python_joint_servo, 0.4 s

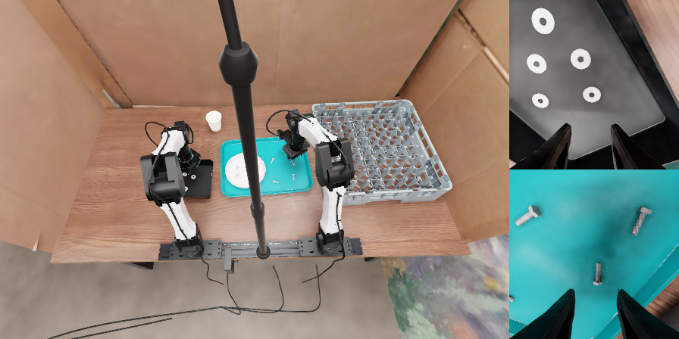R joints 13 118 91 -63 -1 -20, 389 -159 65, 4 2 -100, 55 -83 0, 33. L joints 6 107 77 -61 -2 -47, 330 293 69, -3 2 -100, 80 -60 -4, 31. Camera -187 10 989, 49 0 -87, -2 -100 -2
right.servo_j([0.229, 2.060, 1.586, -1.098, -0.024, -0.357])
right.gripper.move(0.033)
left.servo_j([0.099, 1.876, 1.341, -1.069, -0.034, -0.822])
left.gripper.move(0.031)

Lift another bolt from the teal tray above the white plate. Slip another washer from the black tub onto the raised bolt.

right.servo_j([0.221, 2.075, 1.516, -1.065, -0.014, -0.338])
right.gripper.move(0.034)
left.servo_j([0.126, 1.908, 1.276, -0.970, -0.008, -0.764])
left.gripper.move(0.032)
